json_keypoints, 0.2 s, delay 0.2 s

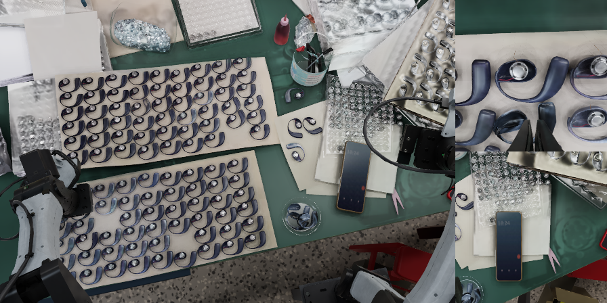R 234 -394 309, 44 -18 -88, -38 -93 0, 98. L 326 327 41, 15 2 -99, -2 -100 -2, 5. Camera 62 19 1049, 30 -6 -95, -20 -98 0
{"right": {"points": [181.9, -372.7, 414.3, 256.7, -339.5, 308.5, 212.1, -448.9, 308.6]}, "left": {"points": [308.5, 324.6, 159.2, 325.9, 313.9, 40.3, 326.4, 339.1, 40.7]}}

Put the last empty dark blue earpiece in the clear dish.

{"right": {"points": [181.9, -372.8, 414.3, 256.6, -339.4, 308.5, 212.2, -449.0, 308.6]}, "left": {"points": [302.6, 312.5, 160.6, 319.4, 294.8, 41.6, 321.2, 333.1, 42.3]}}
